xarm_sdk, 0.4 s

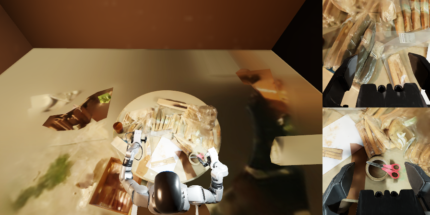R 241 -276 186, 73 32 -60, 38 -92 -3, 84. L 422 185 128, 82 -13 -56, -13 -99 3, 84. Camera -64 55 1100, 63 -4 -77, -4 -100 2
right.set_servo_cartesian([240.8, -275.8, 185.8, -177.1, -53.0, 20.0])
right.set_gripper_position(850)
left.set_servo_cartesian([422.2, 184.9, 128.4, 176.5, -55.5, -4.7])
left.set_gripper_position(850)

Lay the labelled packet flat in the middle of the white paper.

left.set_servo_cartesian([404.5, 156.9, 105.1, 173.4, -48.0, 3.4])
